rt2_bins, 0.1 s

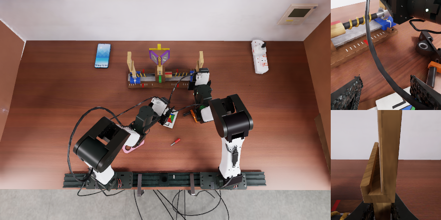R 509 -152 91, 99 3 -13, 3 -100 0, 14. L 339 -7 72, 68 -62 -39, -66 -75 5, 51. Camera 38 5 903, 31 0 -95, 0 -100 0

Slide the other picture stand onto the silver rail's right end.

0 128 130 128 128 128 128 255 128 128 128 128 128 128 106
